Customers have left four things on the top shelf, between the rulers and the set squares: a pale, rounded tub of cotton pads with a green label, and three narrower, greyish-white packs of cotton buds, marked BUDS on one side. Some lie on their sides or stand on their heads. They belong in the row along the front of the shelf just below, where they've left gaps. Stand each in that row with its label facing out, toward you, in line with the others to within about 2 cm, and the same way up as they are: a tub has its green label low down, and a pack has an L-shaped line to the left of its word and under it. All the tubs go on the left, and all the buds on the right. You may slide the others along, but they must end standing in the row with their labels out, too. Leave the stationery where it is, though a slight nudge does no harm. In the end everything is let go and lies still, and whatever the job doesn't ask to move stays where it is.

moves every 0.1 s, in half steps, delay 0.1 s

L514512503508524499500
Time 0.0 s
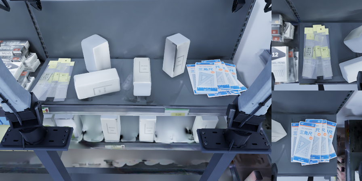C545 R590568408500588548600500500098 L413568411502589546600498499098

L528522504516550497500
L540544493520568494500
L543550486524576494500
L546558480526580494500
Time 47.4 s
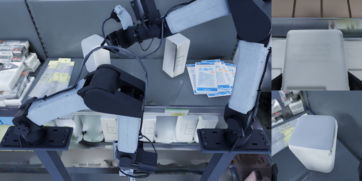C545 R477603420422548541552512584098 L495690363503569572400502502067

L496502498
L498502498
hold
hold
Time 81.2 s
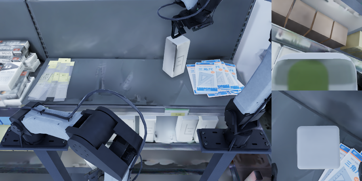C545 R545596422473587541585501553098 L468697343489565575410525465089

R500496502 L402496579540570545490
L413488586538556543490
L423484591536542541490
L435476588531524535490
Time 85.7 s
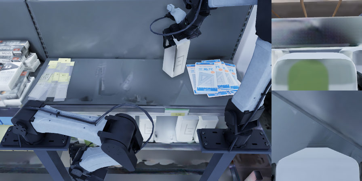C545 R540612431473587542584500554098 L450700373501548588400499502089

L521500510503504490490
L523502510503504490490
L523502510503504488490
L521500512503504488490
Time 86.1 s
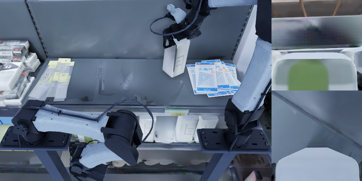C545 R540612431473587542584500554098 L451701374501549587400498502089

L519500512503504488490
L519500512503502490490
L519500512505502490490
L519498510505502488490
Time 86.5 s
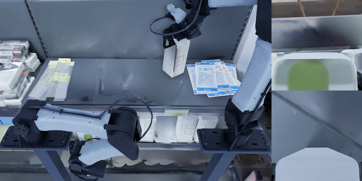C545 R540612431473587542585500553098 L450701376500548588400497502089

L517498507503502488490
L518500500501500488514
L520504496499498488510
L514504495499496488509
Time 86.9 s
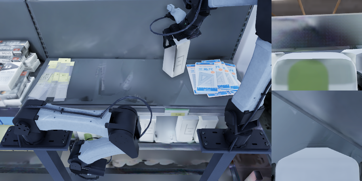C545 R540612431473587542585500553098 L449701377500547588400497502097

L509504493499496488500
L511504485499494488500
L512504479499494488500
L516504471497494486500
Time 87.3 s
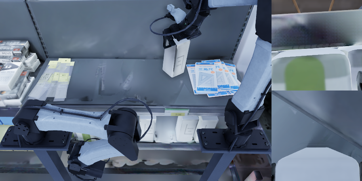C545 R540612431473587542585500553098 L447700376499546589400495502098

L517504464495492486500
L521508460493492485500
L522510458493490485500
L521512458491492485500
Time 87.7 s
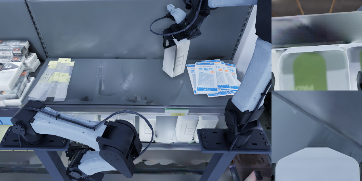C545 R540612431473587542585500553098 L448700371502544590400496504098

L521512460491492487500
L521512468491494487492
L524514474491494487492
L524514480489496487460
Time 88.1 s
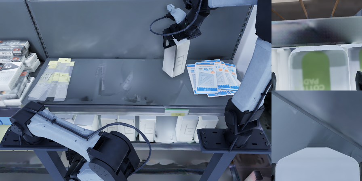C545 R540612431473587542585500553098 L449699368503544590400497505091

L525516482489496487460
L529518485489498487464
L531520487489500487483
L538522495489502485492
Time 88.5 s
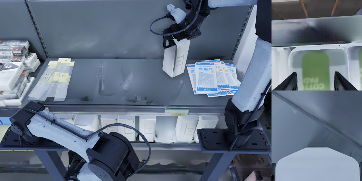C545 R540612431473587542585500553098 L449700368503544590400497505037

L542520502489504483500
L543516514490506483500
L544512520492506483500
L544510524496506482500
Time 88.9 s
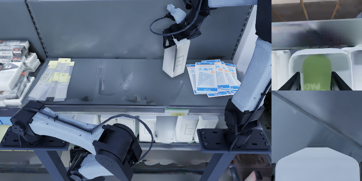C545 R540612431473587542585500553098 L450701372502547588400498504037

L545508528496506482500
L535506529499504486500
L526502528501504488500
L526502520501504488500
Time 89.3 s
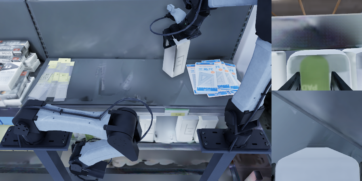C545 R540612431473587542585500553098 L449701377500547588400497502037

L523500514501502486500
L519502506499498486500
L512506499497496488500
L505502488497494490500
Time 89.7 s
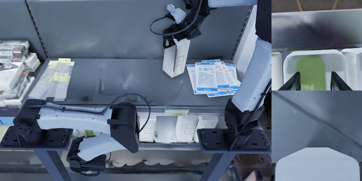C545 R540612431473587542585500553098 L449701378499547588400496501037

L500498480499494490500
L507496469499494488500
L521498464497492484500
L531502459494494480500
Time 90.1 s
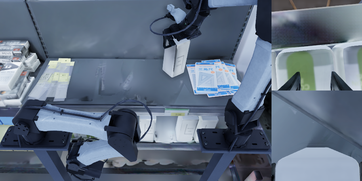C545 R540612431473587542585500553098 L447699376499545589400493503037

L532504457494498482500
L523506468493496485500
L516508479493494487500
L513510487491490487500
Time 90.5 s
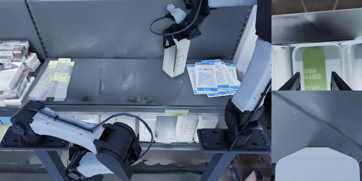C545 R540612431473587542585500553098 L449698372503544590400495506037

L517514489491492487500
L521516486491494487500
L523516486491494487500
L523514488491494487500
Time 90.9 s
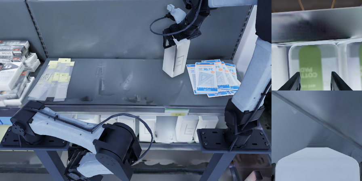C545 R540612431473587542585500553098 L448698371502545590400497504037

L517510490493496491500
L510508495496498494500
L504506498
L504504500
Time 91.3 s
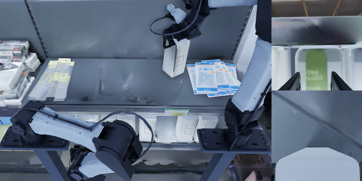C545 R540612431473587542585500553098 L451699370502547588400500502037

hold
hold
hold
hold
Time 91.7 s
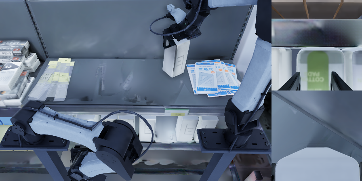C545 R540612431473587542585500553098 L451700370503548588400502502037

hold
hold
R500500500500500500460 L537494491493504491540
R500500500500500500460 L579488479484508479540
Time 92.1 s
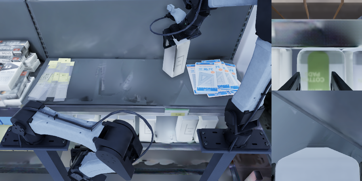C545 R540612431473587542585500553079 L452700370503548588400502502055

R500500500500500500473 L628470469475510462540
R500500500500500500481 L661458462468512451523
R502502496498500500481 L668442466465514443513
R503506490494500499481 L664432472465516441500
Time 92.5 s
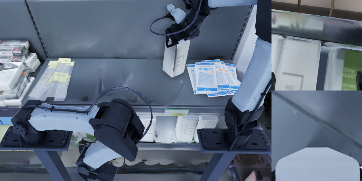C545 R540612431473587542585500553071 L472693366517557580403525503098

R503476490494502504490 L647416481465516441500
R503448488493504509490 L639406486466514437500
R495428486494508519490 L625388487470510432500
R483412489499512530490 L617376484474506428500
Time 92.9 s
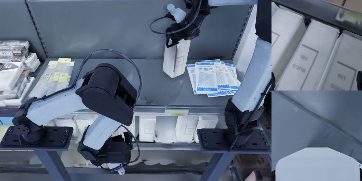C545 R540610430472588539585504553071 L490679366536561570413550501098

R474426482498518544490 L599362482482500425500
R470438472495522557490 L585352483488492425500
R465452467492524565490 L571344488491486422500
R465464467488526569490 L558338495493478422500
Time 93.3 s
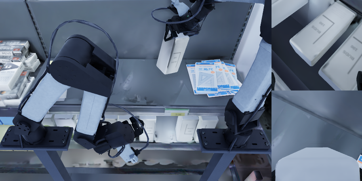C545 R536605426458582538587524543071 L502658364553551567434575495098

R462466473488526571490 L550334504495474422500
R460462481490526573490 L541332515496472424500
R461456485492526575490 L527338534496470428500
R463450487492526575490 L522340548498468430500
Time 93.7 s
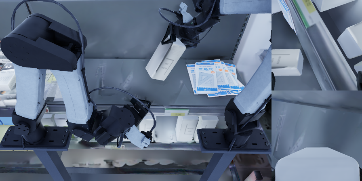C545 R532608419441572536581553525071 L509634365561532573464593489098

R465446489493524577490 L517344563498466434500
R467442491493524577490 L516342569498466432500
R471438490493522577490 L513352563499470436500
R475434490493522577490 L509368555499476442500
